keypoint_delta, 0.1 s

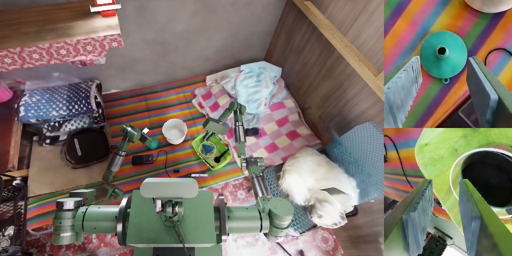R 120 1228 654, -50 80 -34, 85 53 1, 22. L -255 1243 659, 25 92 30, 78 -1 -62, 41. Camera 1359, 2 86 51, 100 -2 0

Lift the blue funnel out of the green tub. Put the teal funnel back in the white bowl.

R514503506499497496498497494 L507503501494501504500500497
